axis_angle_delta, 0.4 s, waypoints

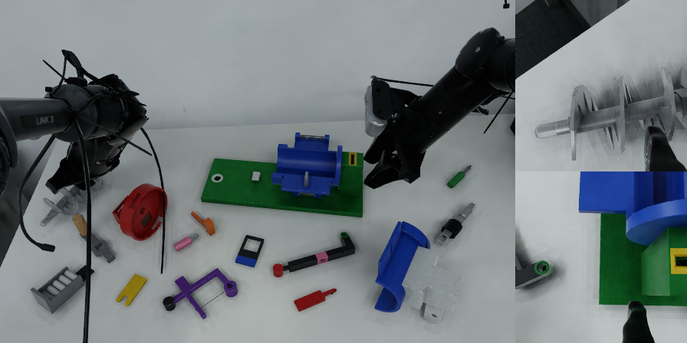R 451 -133 67, 7 50 -86, 99 -16 -1, 45. L 460 323 63, 28 54 -79, 83 -56 -8, 22. Camera -12 20 547, 69 4 -72, 0 -100 -5

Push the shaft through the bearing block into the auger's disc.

right position: 0.0 0.0 0.0; rotation: 0.28 0.36 -0.89 0.1; gripper: 4.5
left position: 0.8 1.1 -1.0; rotation: 0.25 -0.86 -0.46 1.1; gripper: 2.1
